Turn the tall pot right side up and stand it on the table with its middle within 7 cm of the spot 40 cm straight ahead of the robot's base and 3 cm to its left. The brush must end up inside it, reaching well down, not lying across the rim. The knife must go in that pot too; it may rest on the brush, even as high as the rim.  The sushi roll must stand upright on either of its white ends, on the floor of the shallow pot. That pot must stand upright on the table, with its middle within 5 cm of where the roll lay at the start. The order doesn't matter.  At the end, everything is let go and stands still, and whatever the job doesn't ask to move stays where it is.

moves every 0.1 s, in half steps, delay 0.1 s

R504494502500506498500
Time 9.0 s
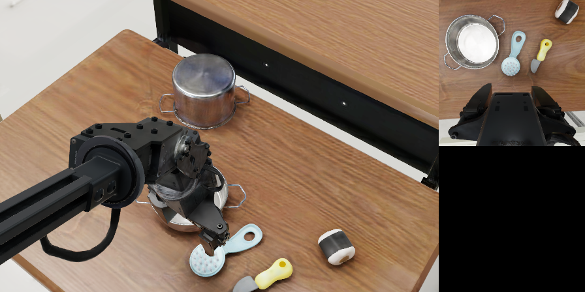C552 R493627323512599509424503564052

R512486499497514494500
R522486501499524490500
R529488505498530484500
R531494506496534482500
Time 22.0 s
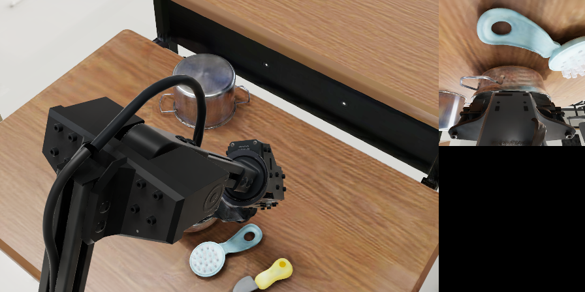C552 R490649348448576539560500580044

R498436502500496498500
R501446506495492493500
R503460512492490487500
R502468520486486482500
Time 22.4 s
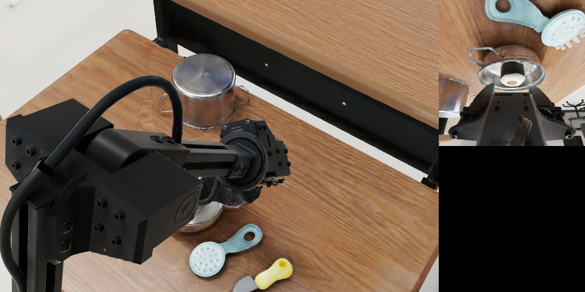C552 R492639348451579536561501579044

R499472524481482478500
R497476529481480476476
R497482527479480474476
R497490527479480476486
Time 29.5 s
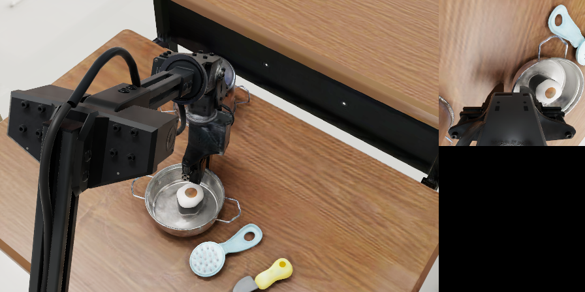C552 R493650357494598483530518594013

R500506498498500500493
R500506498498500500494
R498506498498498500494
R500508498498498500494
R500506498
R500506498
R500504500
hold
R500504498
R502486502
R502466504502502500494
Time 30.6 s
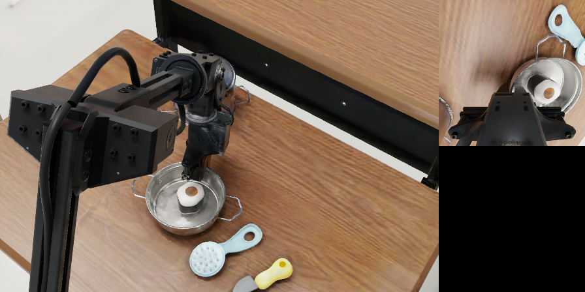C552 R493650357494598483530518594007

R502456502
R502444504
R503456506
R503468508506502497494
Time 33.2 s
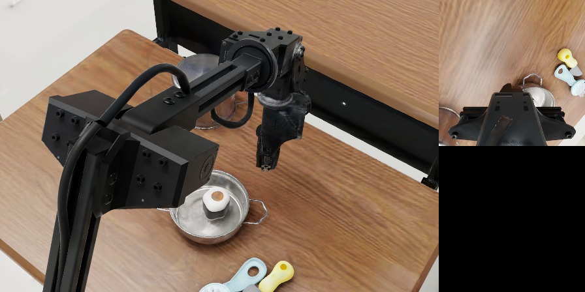C552 R515637352498599484516517597000

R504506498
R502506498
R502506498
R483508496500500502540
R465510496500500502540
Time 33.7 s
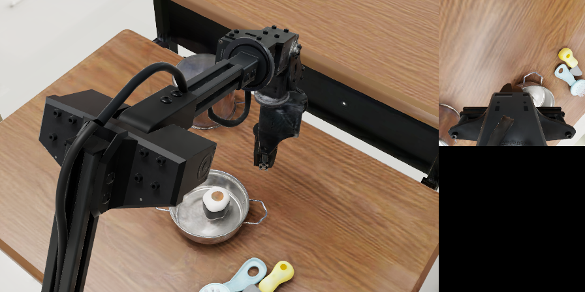C552 R514637352497599483513517598005

R446510490504502502540
R427506495510500499522
R433504494508500501508
R433502496510500501500
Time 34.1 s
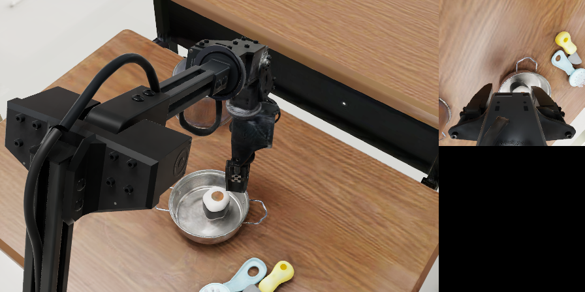C552 R506638350498599484514516598050

R429506493512504501500
R426506491512502501500
R451504494508500501500
R459506495506500501500
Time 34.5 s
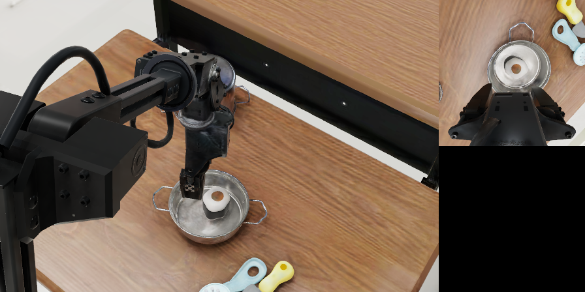C552 R492638348499600491514509599051

R459510495508504501500
R457510495508502501500
R463508496506502501500
R471506495504502502500
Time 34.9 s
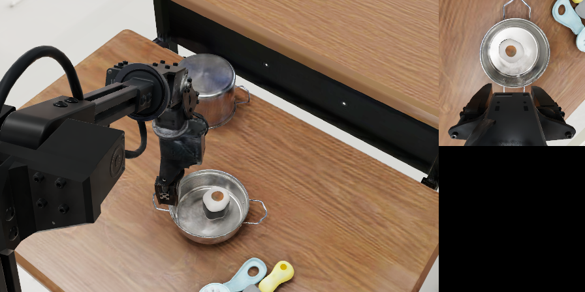C552 R486640347499600496515505599051

R482504498
R486508500
R486512500504502502500
R484516500
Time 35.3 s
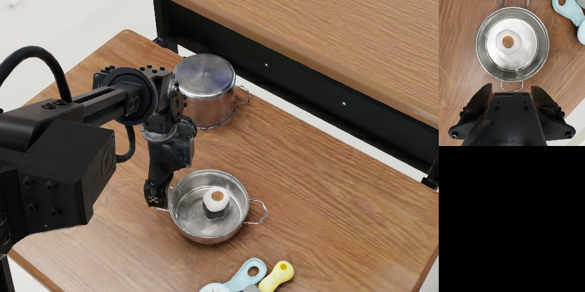C552 R483640346499600497515503599051

R484516498
R486516500502504502500
R488514499
R492508499
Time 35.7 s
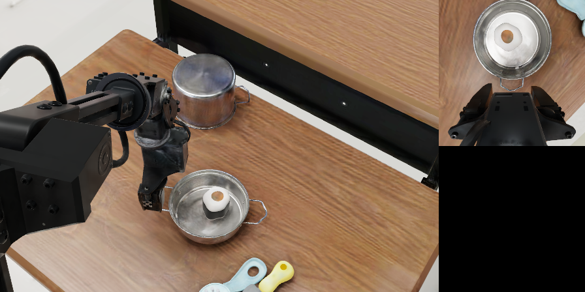C552 R481642346500600499515501599051

R494506499
R494506499
R494506499
R494506499
R496504500
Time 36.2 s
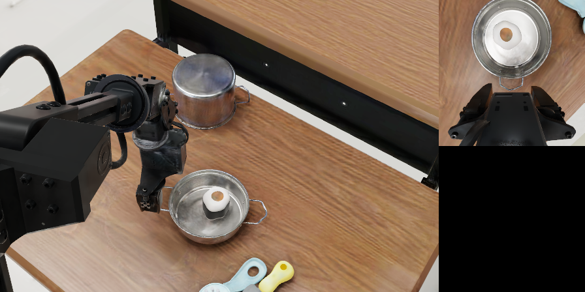C552 R481642346499600499516501599051

hold
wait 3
R502518500
R502534502
R507540495
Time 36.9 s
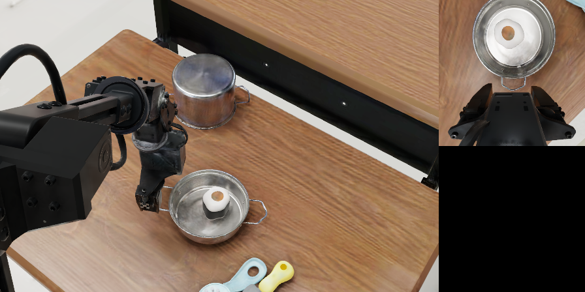C552 R481644347499600501516499599051

R513536494500500500500
R523520493
R531506492
R551500490
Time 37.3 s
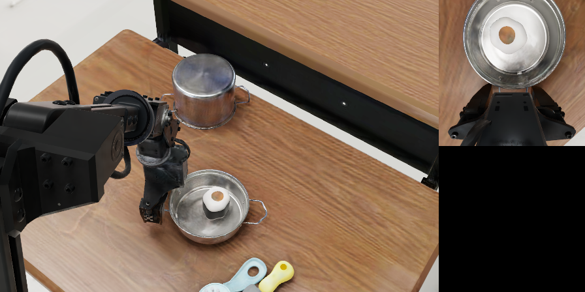C552 R482649347499600501515499599051

R561500489
R567500488498506500500
R569500490498506500500
R567500488
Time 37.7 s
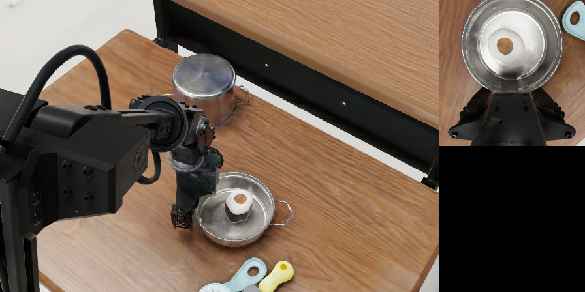C552 R491650345499600501516499599051

R565498486498506500500
R567498486
R567500486
R565500484
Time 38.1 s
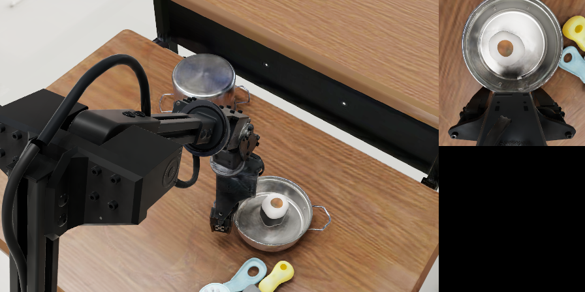C552 R504650343500600501517499598051

R565500484
R563498484500504500500
R559498485
R541498487
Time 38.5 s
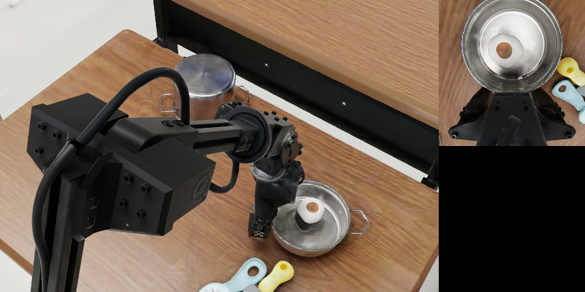C552 R515650342500600502518498598051

R535500490
R533500490498502502500
R533500490
R529500488
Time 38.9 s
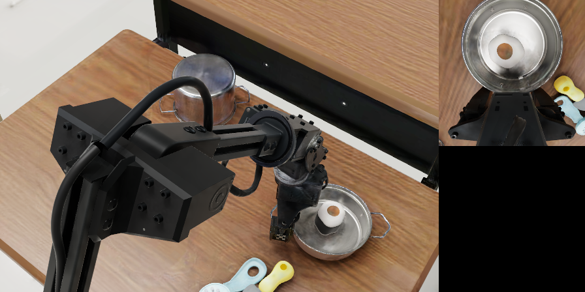C552 R520650341500600502519498598051

R521500489
R521498491
R521498491
R523498491
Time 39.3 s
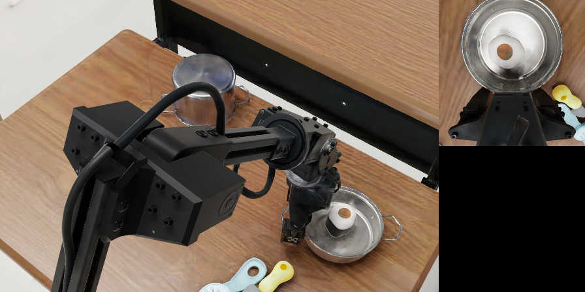C552 R524650340500600502519498598051

R521498491
R517500492
R511500493
R507498493
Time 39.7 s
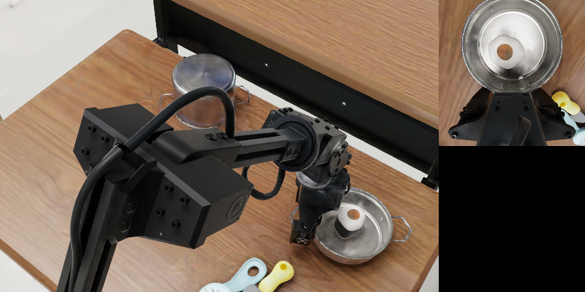C552 R526650339500600502519498598051

R507498493
R507498493
R505498495
R504500498
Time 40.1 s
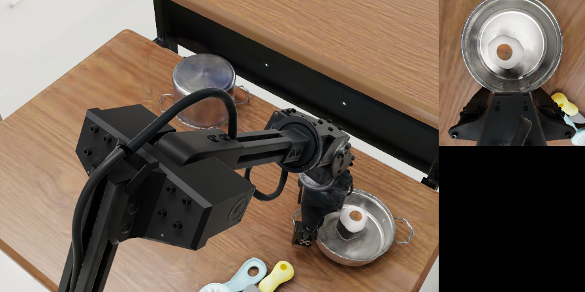C552 R527650339500600501520499598051

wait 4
R482492502
R466482502
R457472507500500498500
R455460513499500494500
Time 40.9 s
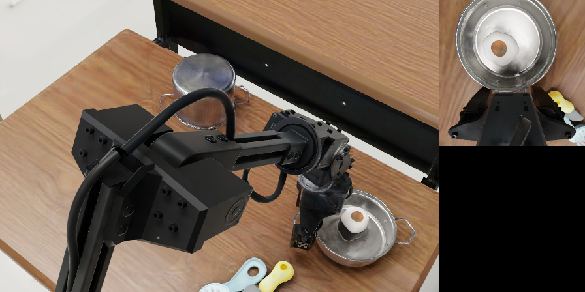C552 R525649338499600501521499598051

R447438531500492484500
R443420541499488474500
R435412558500486466500
R430414569499484462500
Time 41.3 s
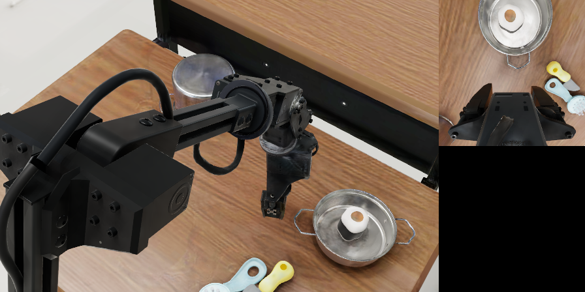C552 R518638342508600500521498598051

R433432566500482466500
R441448562502484469500
R450462550501488474500
R450474552501488474500
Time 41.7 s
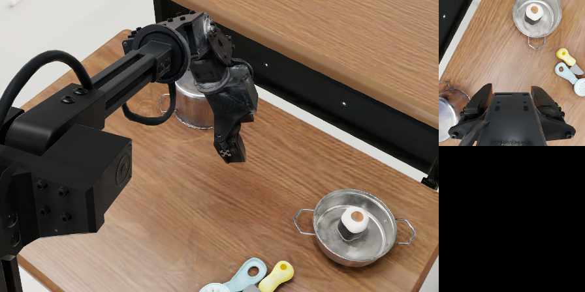C552 R506625354534594499512496599051

R447480559500488470500
R450490550499488474500
R447500549499488476500
R448504555500488470500
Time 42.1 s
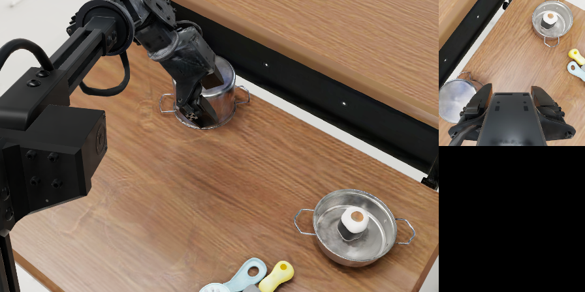C552 R498621363549587502506495600051

R453508546499488476500
R449520544499488478500
R452524550501490472500
R453526546499490474500
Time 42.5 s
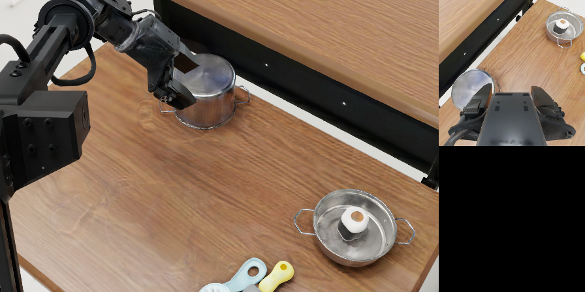C552 R491622373566575504499495600051

R451538544497490476500
R455542546499490474500
R455550546499490474500
R467534526500492486500
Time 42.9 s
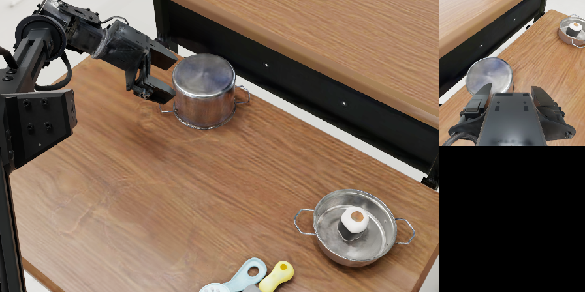C552 R485628380577564506494497600051

R473536523501492488500
R475538529502492484500
R475540527502494484500
R474542519498494486500
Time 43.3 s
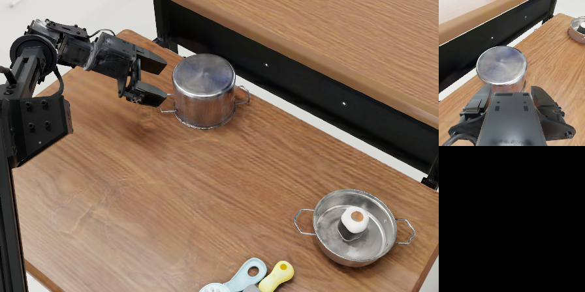C552 R480637387584554509490499599051

R476528519501494490500
R484520516501496492500
R489516511501496492500
R491514507501496494500
